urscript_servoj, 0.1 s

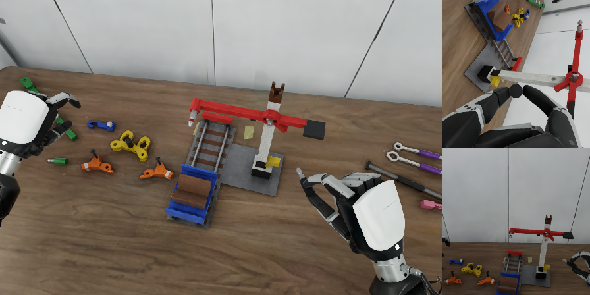R joints -3 -39 16 -18 -39 -12 -20, 400 -169 204, 56 67 -49, 38 32 87, 14, tips -7 138 176, -5 173 171, -12 129 110, -34 125 105, -51 127 109. L joints -15 44 -11 3 48 -2 4, 536 325 137, 52 -33 -79, 68 -39 62, 32, tips 53 131 170, 49 184 164, 41 132 105, 62 128 97, 78 128 96. Camera 170 -50 759, 46 6 -88, 12 -99 -1
servoj([-0.0462, -0.6791, 0.2788, -0.3112, -0.6820, -0.2068, -0.3534]) # right
rq_move(219) # right
set_thumb([-0.007, 0.138, 0.176]) # right
set_index([-0.005, 0.173, 0.171]) # right
set_middle([-0.012, 0.129, 0.110]) # right
set_ring([-0.034, 0.125, 0.105]) # right
set_little([-0.051, 0.127, 0.109]) # right
servoj([-0.2671, 0.7694, -0.1885, 0.0445, 0.8426, -0.0367, 0.0760]) # left
rq_move(175) # left
set_thumb([0.053, 0.131, 0.170]) # left
set_index([0.049, 0.184, 0.164]) # left
set_middle([0.041, 0.132, 0.105]) # left
set_ring([0.062, 0.128, 0.097]) # left
set_little([0.078, 0.128, 0.096]) # left

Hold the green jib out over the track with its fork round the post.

servoj([-0.0803, -0.6768, 0.2966, -0.2582, -0.6359, -0.2508, -0.3870]) # right
rq_move(255) # right
rq_move(169) # left
set_thumb([0.053, 0.132, 0.170]) # left
set_index([0.049, 0.183, 0.164]) # left
